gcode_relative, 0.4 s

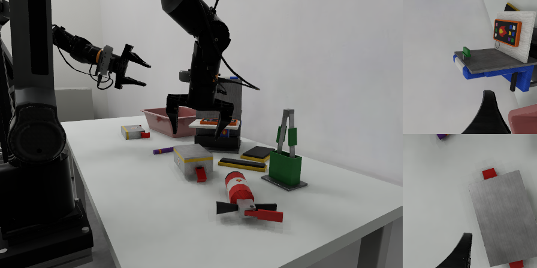R 318 -205 113, 10 41 -91, 83 -53 -15, 91. L 320 113 237, 70 -63 -34, -25 23 -94, 54. Camera -6 -723 243, 53 82 -22, 84 -55 0

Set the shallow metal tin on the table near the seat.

T1 G91 G1 X-1.7 Y9.6 Z3.3 A-1.2 B-3.9 C10.3 S92.0
